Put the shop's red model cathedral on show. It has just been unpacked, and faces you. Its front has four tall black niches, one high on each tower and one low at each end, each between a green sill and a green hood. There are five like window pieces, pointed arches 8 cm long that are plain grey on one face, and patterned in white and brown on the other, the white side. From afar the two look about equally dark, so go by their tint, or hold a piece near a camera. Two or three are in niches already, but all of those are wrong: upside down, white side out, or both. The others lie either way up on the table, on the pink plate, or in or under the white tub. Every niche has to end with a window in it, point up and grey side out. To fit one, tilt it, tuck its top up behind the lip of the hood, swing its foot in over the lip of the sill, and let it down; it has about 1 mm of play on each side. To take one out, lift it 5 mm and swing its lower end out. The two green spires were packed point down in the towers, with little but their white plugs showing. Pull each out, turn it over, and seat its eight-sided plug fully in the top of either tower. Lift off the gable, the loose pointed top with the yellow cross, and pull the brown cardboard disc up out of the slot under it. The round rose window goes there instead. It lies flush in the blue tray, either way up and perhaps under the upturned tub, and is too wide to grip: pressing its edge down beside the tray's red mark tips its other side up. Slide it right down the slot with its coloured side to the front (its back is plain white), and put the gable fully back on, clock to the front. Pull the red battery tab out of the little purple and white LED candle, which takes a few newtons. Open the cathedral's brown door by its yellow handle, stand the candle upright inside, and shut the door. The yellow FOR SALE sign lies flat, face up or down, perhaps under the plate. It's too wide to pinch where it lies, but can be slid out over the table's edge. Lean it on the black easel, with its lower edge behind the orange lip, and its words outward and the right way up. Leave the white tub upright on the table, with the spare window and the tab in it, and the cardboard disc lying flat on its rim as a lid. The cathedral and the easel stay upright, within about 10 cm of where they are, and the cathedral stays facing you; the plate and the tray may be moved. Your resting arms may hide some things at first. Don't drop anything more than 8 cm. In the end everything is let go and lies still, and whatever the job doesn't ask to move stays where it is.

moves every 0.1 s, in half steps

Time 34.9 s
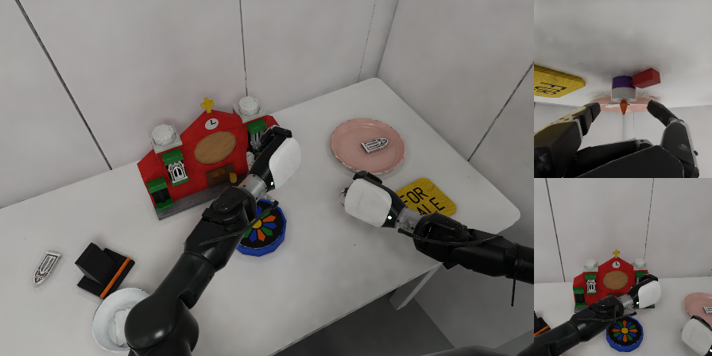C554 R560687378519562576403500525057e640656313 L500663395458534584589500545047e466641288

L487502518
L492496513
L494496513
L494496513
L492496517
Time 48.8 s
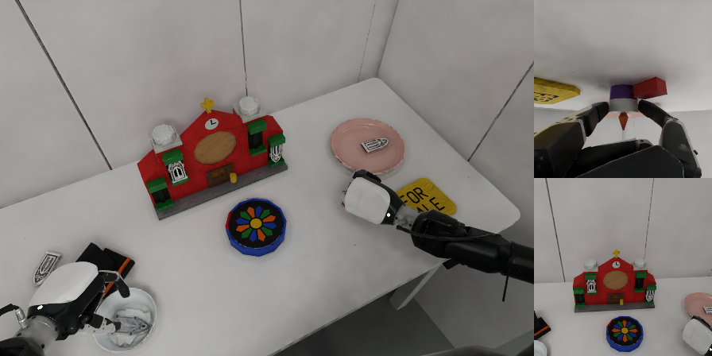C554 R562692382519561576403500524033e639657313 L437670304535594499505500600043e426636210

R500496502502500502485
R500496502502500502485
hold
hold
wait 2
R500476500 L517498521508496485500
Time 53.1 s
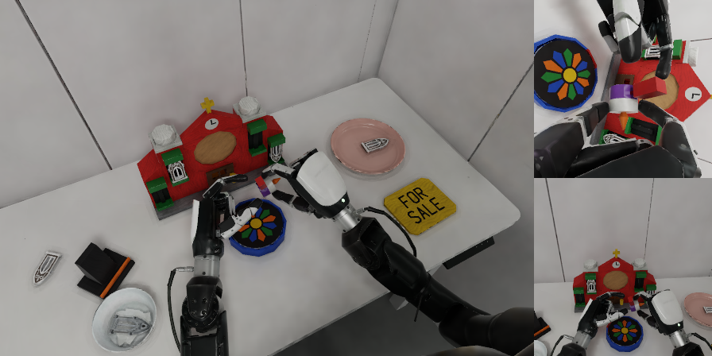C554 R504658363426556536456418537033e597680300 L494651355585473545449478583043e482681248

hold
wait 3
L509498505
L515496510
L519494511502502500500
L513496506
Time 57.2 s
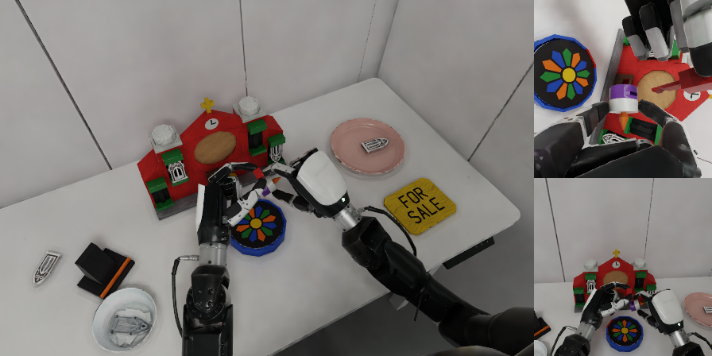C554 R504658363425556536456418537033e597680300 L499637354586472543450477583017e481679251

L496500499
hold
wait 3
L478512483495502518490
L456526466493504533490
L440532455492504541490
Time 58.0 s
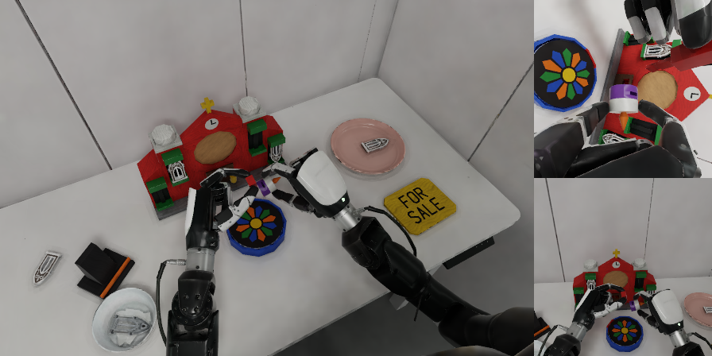C554 R505658363425556536456418537033e597680300 L494640351589483543454473585017e473678247

L438534455490502543490
L440532455490502543490e395460445
L442530453490504543490e395452445
L442532453488504545490
L442530453488504545490
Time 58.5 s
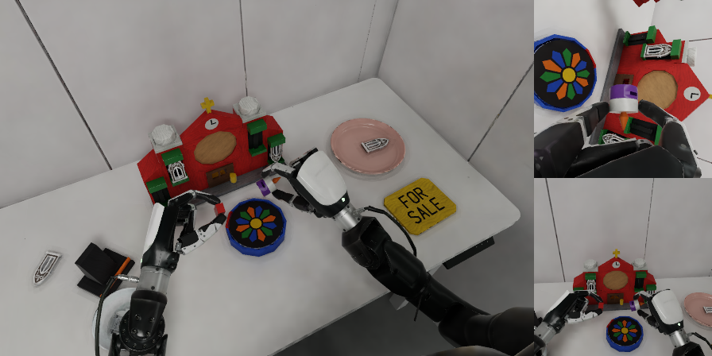C554 R505658363425556536456418537033e597680300 L479648341590517541466468588017e452669235

L446528452488504543490
L446528452488502543490
L446528452486502542490e430432450
L448526452486504542490e432428450
L446526452486504542490
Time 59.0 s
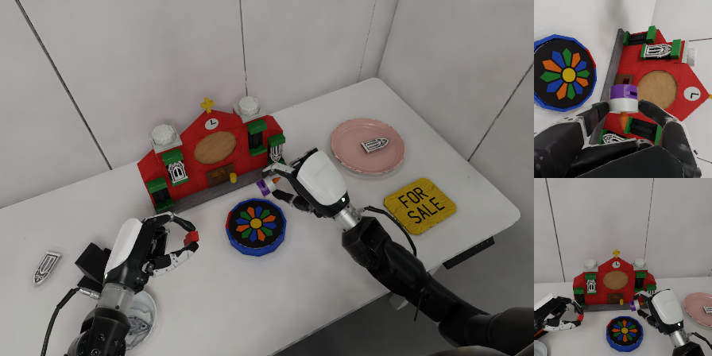C554 R505658363425556536456418537033e597680300 L467654330579549536478468592017e437656224

L444524452486504542490
L448524450484504540490
L448524452484502540490
L450522453484502540490
L450522453484504540490
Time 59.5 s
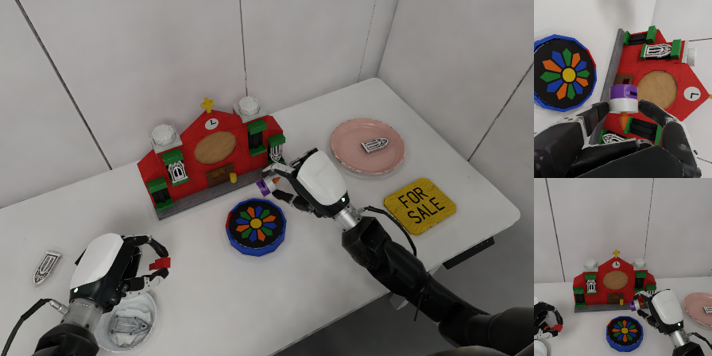C554 R504658363425556536456418537033e597680300 L455659320559576527490474596017e428643215

L452522453484504540490
L452522455483502538490
L456522455483502538490
L455522459483502538490
L461520462483504538490
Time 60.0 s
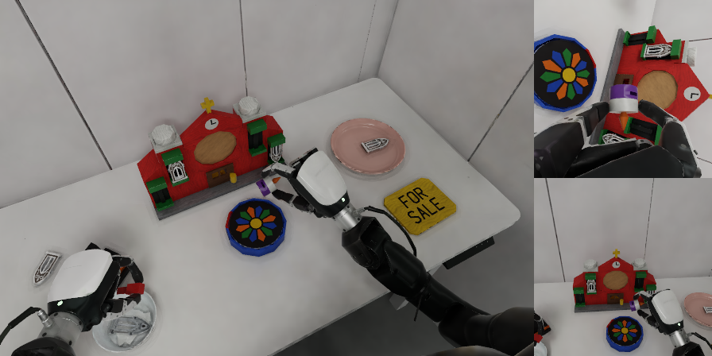C554 R504658363425556536456418537033e597680300 L444664310532594515499485599017e424632210

L465518465483504538490
L474518472483504536490
L479518477483504536490
L494522487486506528490
L503526496489506521490e506528517
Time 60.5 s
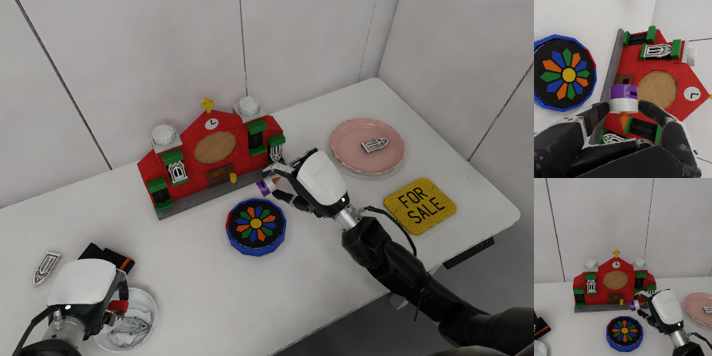C554 R504658363425556536456418537033e597680300 L437669304503600502504498600017e423627210

L506520501494504511490e510538514
L514522502
L512528498
L507528497
L504524499e516542498
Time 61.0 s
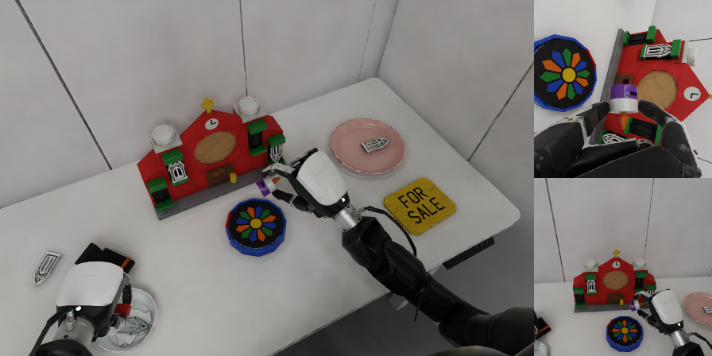C554 R504658363425556536456418537033e597680300 L438672305499600501505499600017e424632211

L502522498e518548499
L508526497
L509530495
L505520497
L502512498e508520501
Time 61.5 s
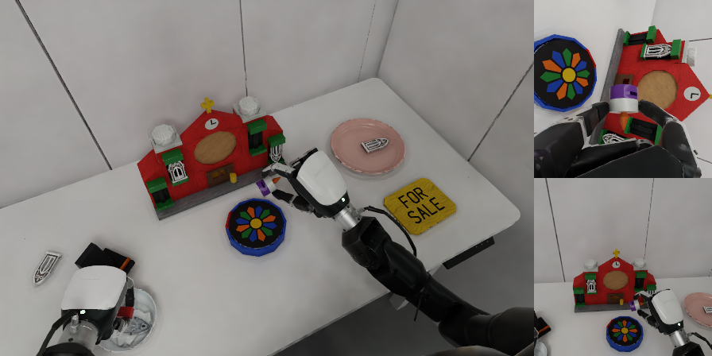C554 R504658363425556536456418537033e597680300 L439676304500600501505499600017e427638211

L502506498e508516503
L506506501
L504508499
L502506498
L500506498
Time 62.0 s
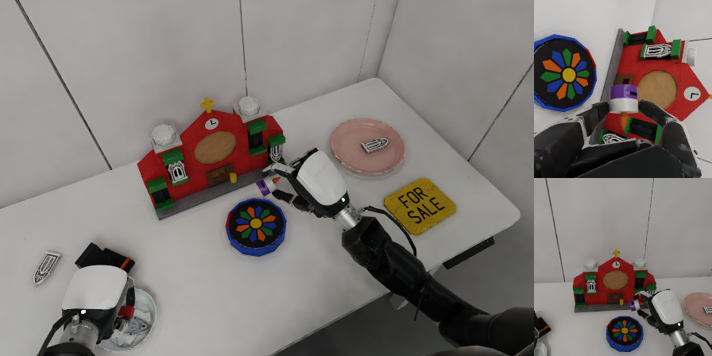C554 R504658363425556536456418537033e597680300 L439676305500600501505499600017e427640211

L502504498
hold
hold
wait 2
L500522500
L500544500
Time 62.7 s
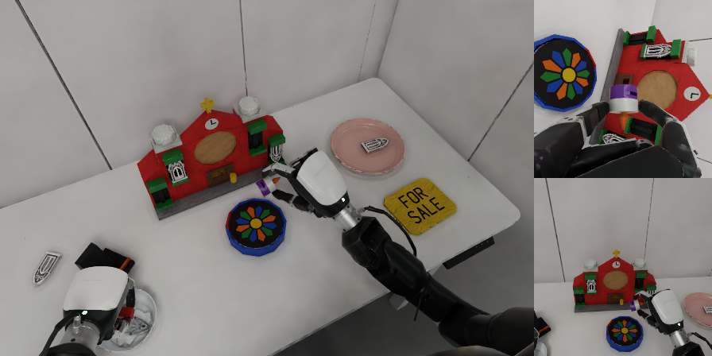C554 R504658363425556536456418537033e597680300 L438678305499600501505499600017e428641211

L502560500
L505566497e531554494
L505542497498500498524e525542495
L508522497499498494524
L504506499498498498515
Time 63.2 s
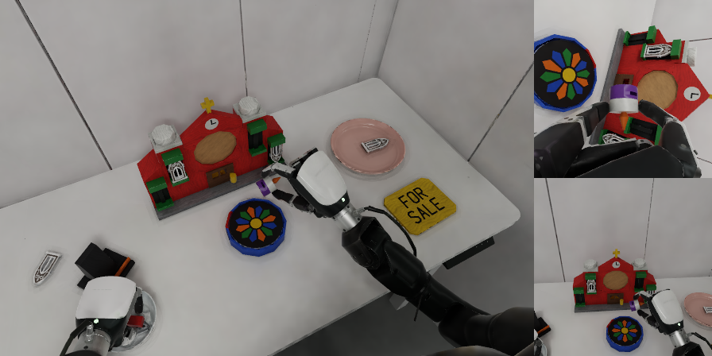C554 R504658363425556536456418537033e597680300 L439688304500600500506500600027e432648210

L500500502500500500506
hold
hold
hold
L498466500
L498434500
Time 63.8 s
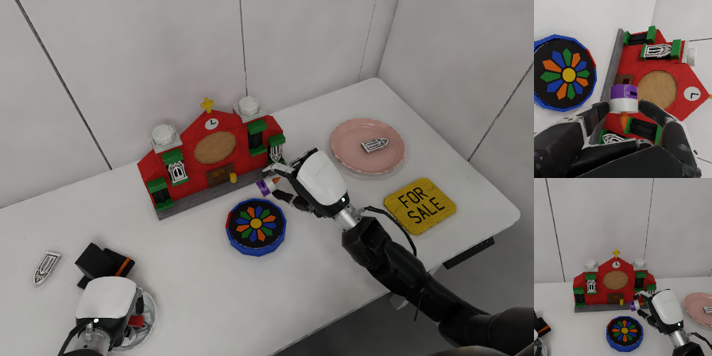C554 R504658363425556536456418537033e597680300 L440686304502600498506502600030e432648210

L495412503
L491404507505500505500e486480516
L493438503e496496512
L497470506
L504496503
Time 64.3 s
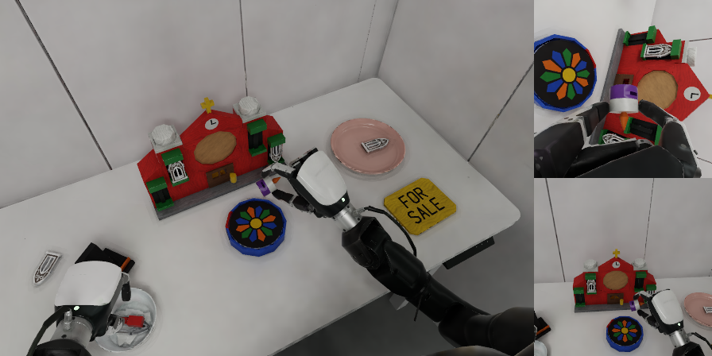C554 R504658363425556536456418537033e597680300 L438672305500600501504499600030e429645212

L504502499
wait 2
R517500525505506497490 L517504525503506507500
R533498549509512493490 L531508551508512513500
R543496567511514491490 L547510569512518516500
R535492553509512495490 L537506552509514509500e526544546
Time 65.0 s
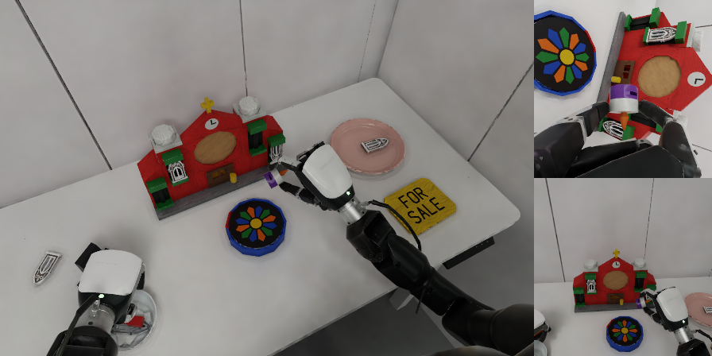C554 R509658370429557542455418536033e599679303 L443674312491599505512496599030e431649219

R531492553509512495490 L537502554509512509500e529544549
R532494559509514493490 L538504562512512512500
R537494570509516491490 L549508570512516514500
R531492555507512495490 L540506548507512509500
R529490553509510495490 L539502550509512511500
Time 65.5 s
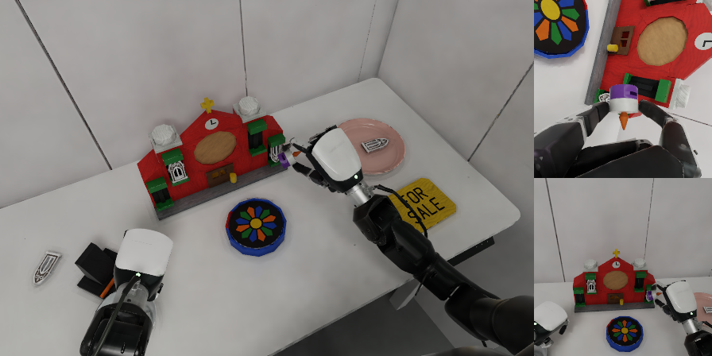C554 R515658381436558551455418536033e601677308 L450676323482598512522492597030e436656229

R532492559509512493490 L538502560512512516500
R540492572510516489490 L549504570512516518500e532526557
R527492550507512493490 L540504548507512511500
R514490526504506499490e493498505 L542502548509510509500
R503494507 L540502558510512516500
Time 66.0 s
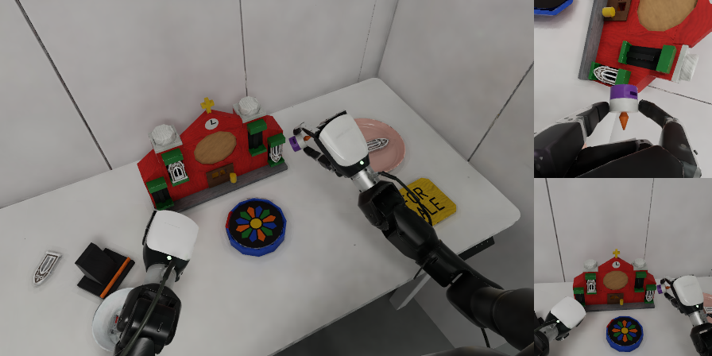C554 R522657392444558559454419536033e602674312 L457676335470593522531488594030e442660238

L549506568510516518500
L540502548507512511500
L538500548508510513500
L541500556510512518500
L553504566509514520500
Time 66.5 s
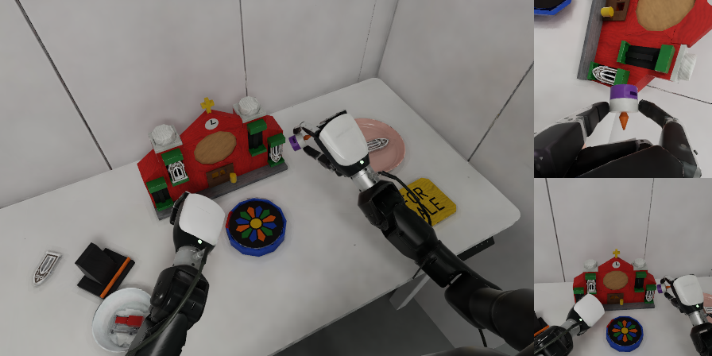C554 R522657393444558560454419536033e601675312 L466678349458585532542487590030e447661249

L542500546506510513500
L540498546508510513500
L541498556510512518500
L549504566509514520500
L540502544506510513500
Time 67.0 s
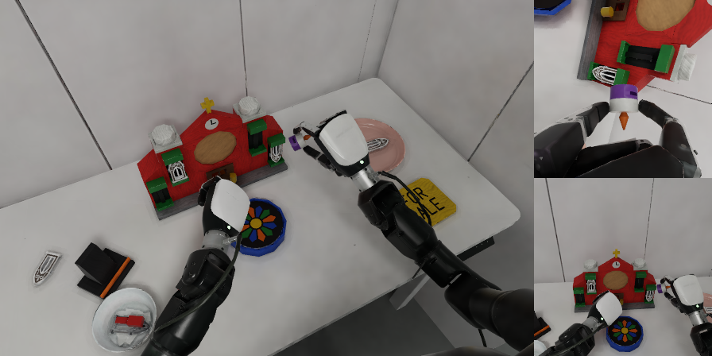C554 R522657393444558560454419536033e601675312 L475679360449576541551488585030e454661259

L538500544506510515500
L539500556509512521500
L544502561509514521500
L548502563509516525500
L540502562510514528500
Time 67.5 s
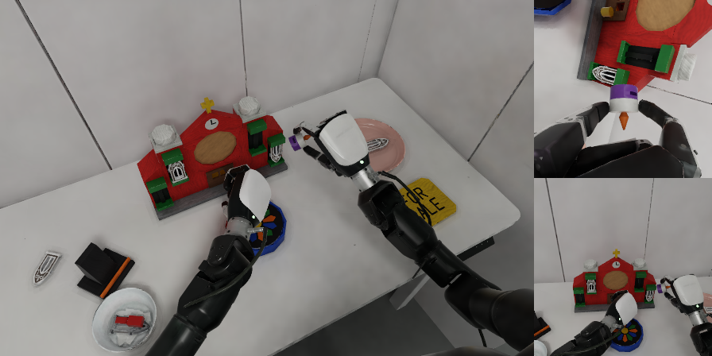C554 R522657393444558560454419536033e601675312 L483680372441562551562494578030e460659268

L529500551507510521500
L516504543506510517500
L503504539508510517500
L495508534506508517500
L492508527503504508500
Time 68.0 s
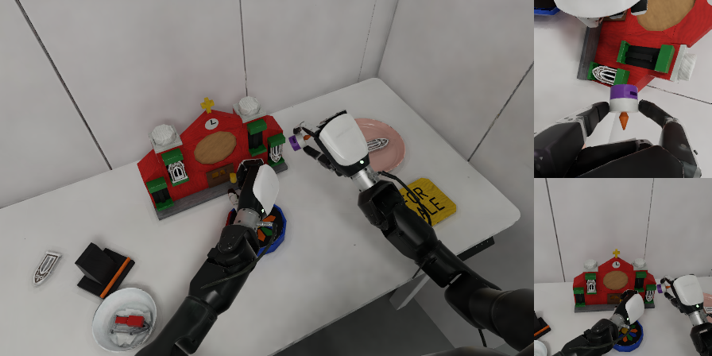C554 R522657393444558560454419536033e601675312 L486682381437551558568500574030e464657275

L493506523
L493502519
L494502517
L494502515
L494502515
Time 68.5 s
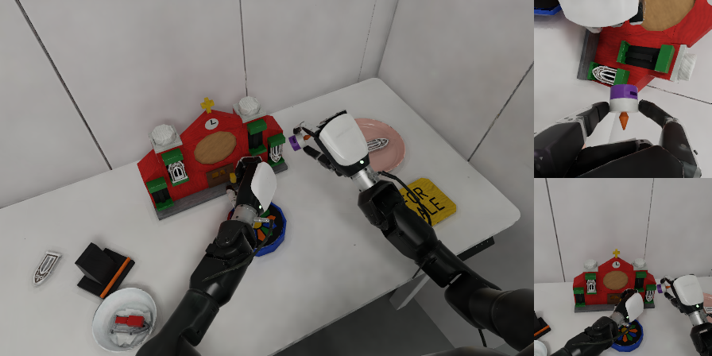C554 R522657393444558560454419536033e601675312 L484684385437550559568501573030e466655278

L494502513
L499498510
L499496506
L501494504
L502496502
L500496502
L500496502
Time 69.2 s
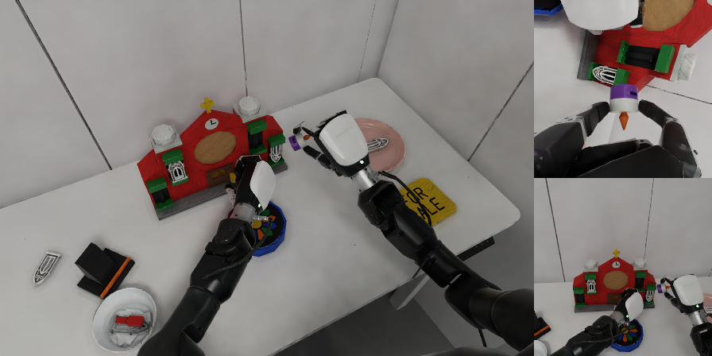C554 R522657393444558560454419536033e601675312 L484685386437550559568501573030e467655279

hold
hold
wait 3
L495504509
L492506515
L490508517
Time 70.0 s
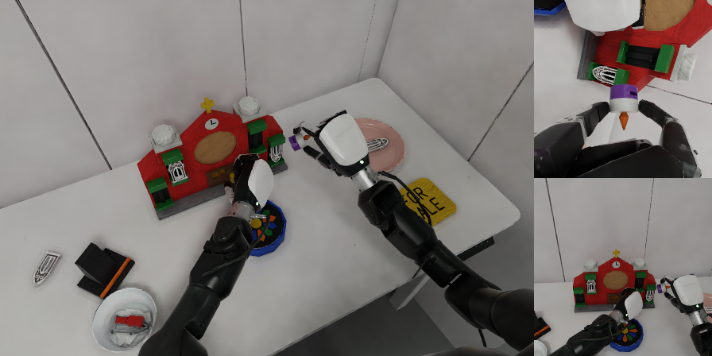C554 R522657393444558560454419536033e601675312 L483685388437550559569500573030e468654280

L496504512
L499504510500498500500
L498504512
L496506512
L494506513
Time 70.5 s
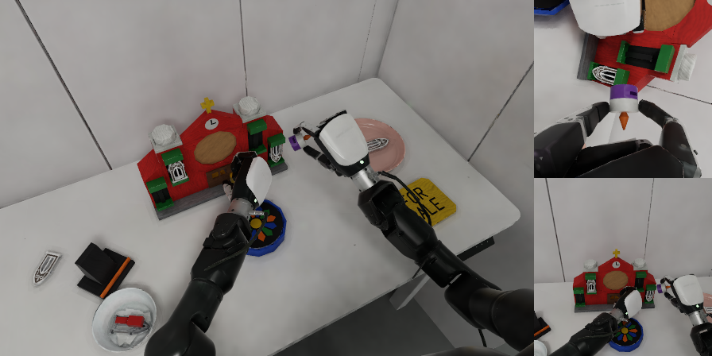C554 R522657393444558560454419536033e601675312 L481687390437550559568500573030e471653282

L497504510
L499500504500498502467
L502500502500500500467
L502498502500500500488
L500500500500500500488
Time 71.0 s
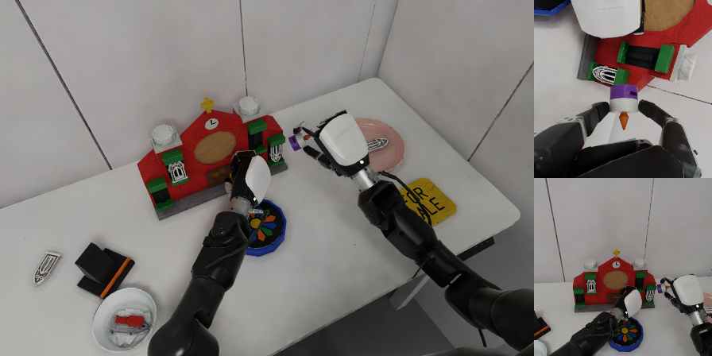C554 R522657393444558560454419536033e601675312 L481687391436550559568500574014e471652283

L500500500500500500492
L500500500500500500492
L500500500500500500492
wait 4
L502502486500516502492
L502504472500532502492
L499500465500542500492
L493496467500542500492
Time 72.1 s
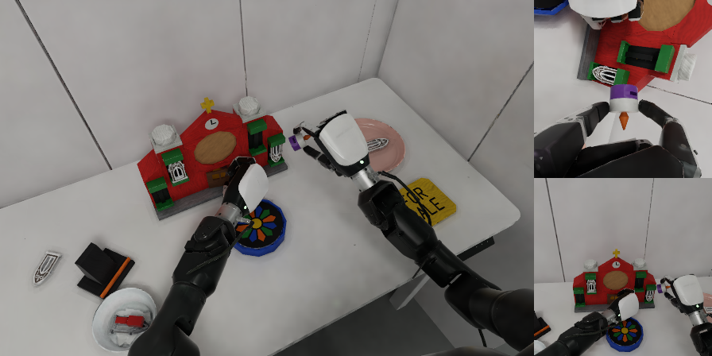C554 R522657393444558560454419536033e601675312 L481687388447550568579500561014e465652280

L486498468500538500492
L486498474500530500492
L485500480500524502492
L488500486500514502492
L486498488500512502492
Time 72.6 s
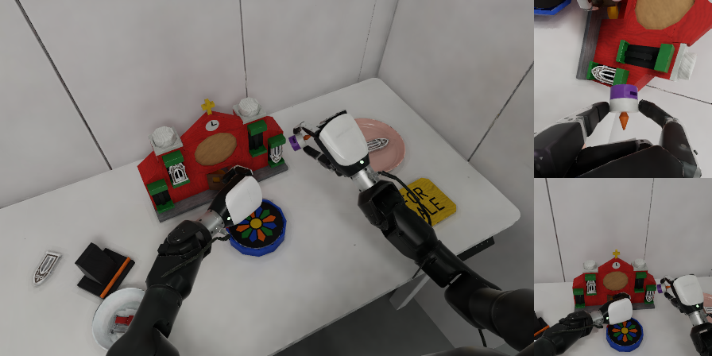C554 R522657393444558560454419536033e601675312 L481687383466550580592500539014e459649278

L486500486500516500492
L482500483500520500492
L482502483500520502492
L483500490500512502492
L485502494
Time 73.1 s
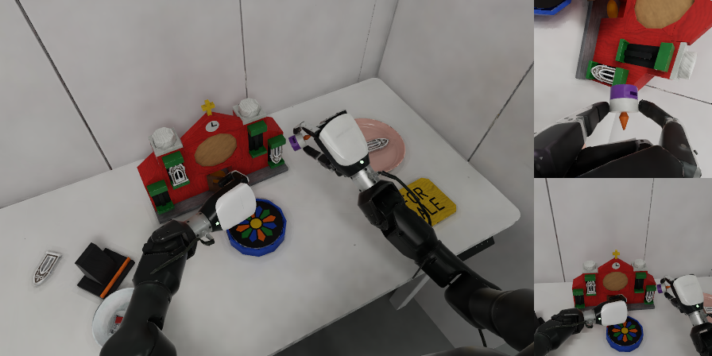C554 R522657393444558560454419536033e601675312 L481687380477550584597500526014e458646279

L488502496
L490500497
L490500497
L492500497
L490500497
L490500497
L490502499
L488502498
L492500499
L492500499
L492500499
L492500499
L494500499500498500540
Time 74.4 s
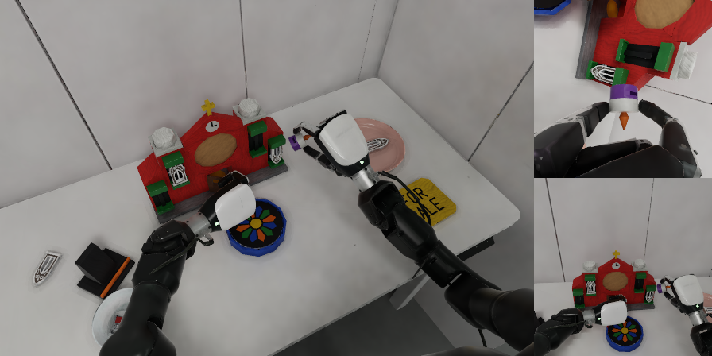C554 R522657393444558560454419536033e601675312 L481687380478550584597500525016e457646278

L496498499500498500540
L498498484498490500540
L510496469498484498526
L521494469500478498516
L524500473498474498507
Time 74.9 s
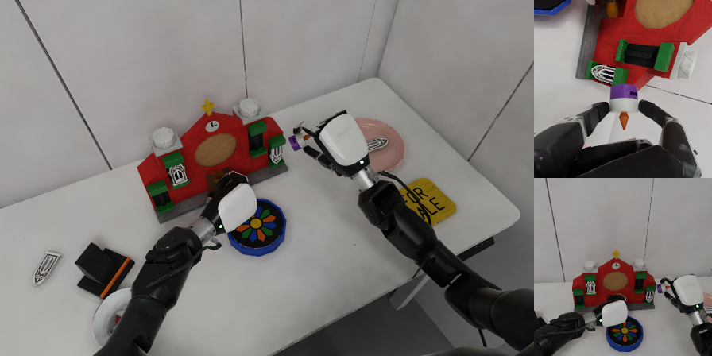C554 R522657393444558560454419536033e601675312 L479685377465549580592501539061e452649272

L529498492501474496500
L533494509501476496500
L524496519501474496500
L521494521500474498500
L519494521500474498500
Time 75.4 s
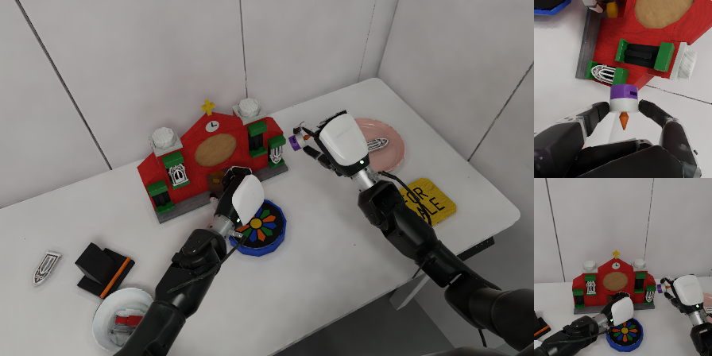C554 R522657393444558560454419536033e601675312 L479684379447549569580502560061e456653272

L513498522500472498500
L508498517501482496500
L509500511501492496500
L499502506
L491502507500494498500
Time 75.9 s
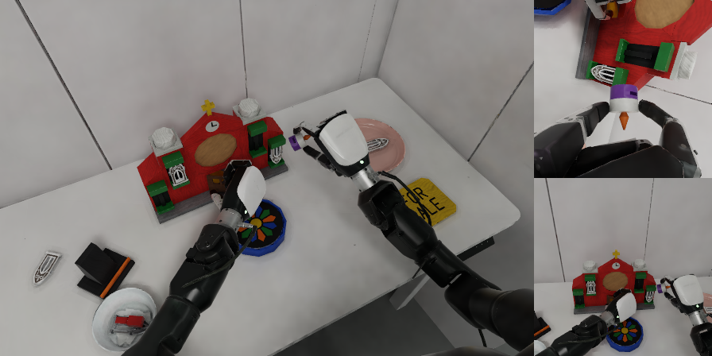C554 R522657393444558560454419536033e601675312 L478683382440550563573501569061e460654274

L491500507
L493500507500496498500
L499498506
L506498503
L510498503
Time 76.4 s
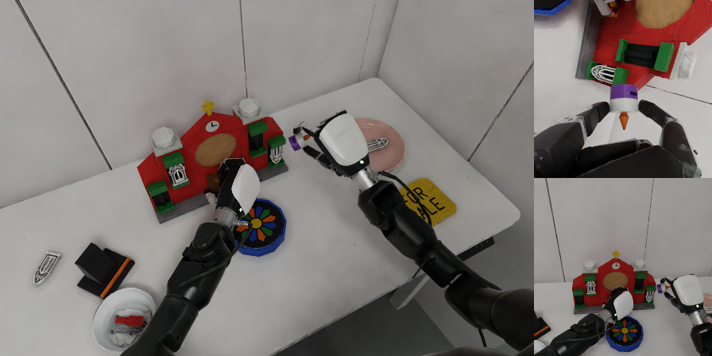C554 R522657393444558560454419536033e601675312 L475683383438550561570501571061e460654274

L510500501
L510500501
L510500501
L510500501
L510500501
L508500501
L506500501
hold
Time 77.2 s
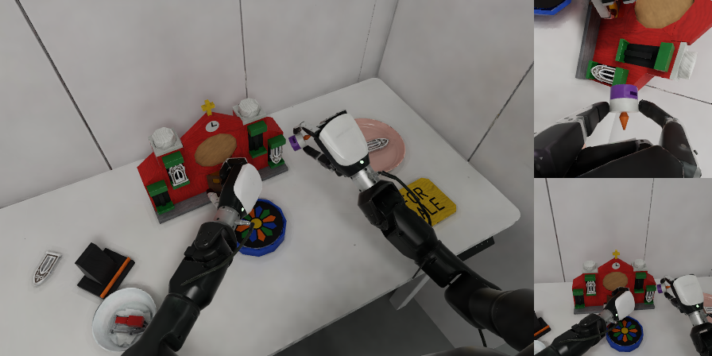C554 R522657393444558560454419536033e601675312 L476683383439550561571500571061e460654275

hold
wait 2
L491504479500498502496
L484504457
L480506445
L468510441
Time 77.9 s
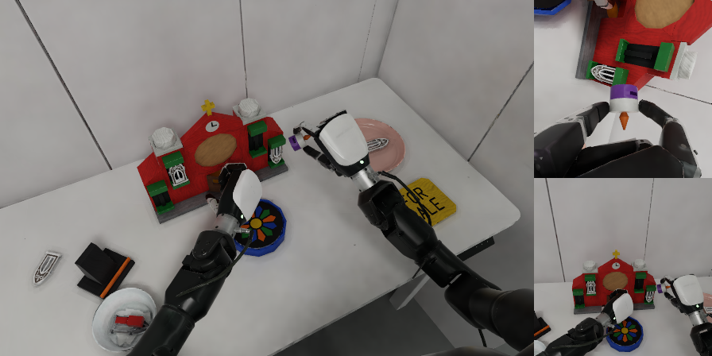C554 R522657393444558560454419536033e601675312 L476682377439550562571498571061e456655270

L459510444
L455508447
L448508454
L443508460498500502500
L436508469
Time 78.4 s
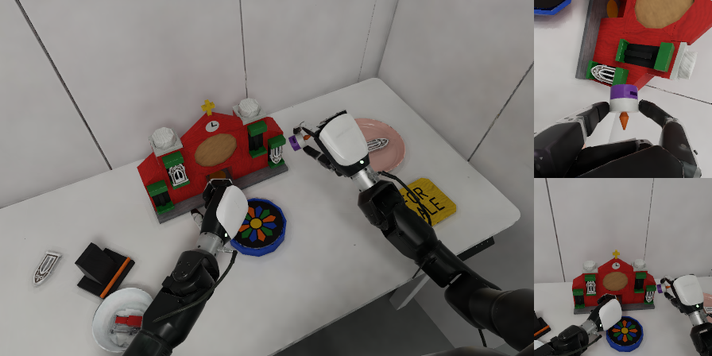C554 R522657393444558560454419536033e601675312 L468682368440550562571498570061e449656260

L429508476498498502500
L447508486
L471506492
L500484484
L516462472
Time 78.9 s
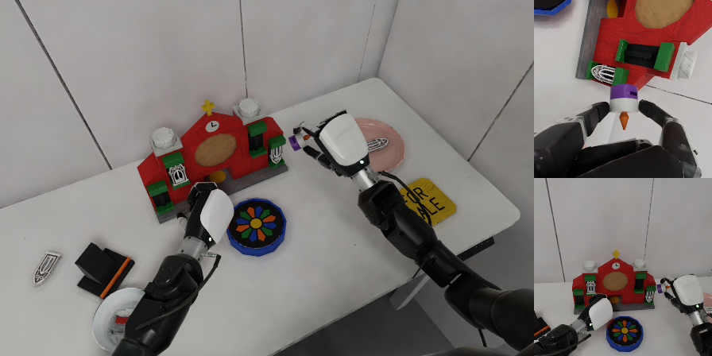C554 R522657393444558560454419536033e601675312 L462681365439550561570499571061e445654257

L523448465
L525444467
L513464480
L501484490
L495498495
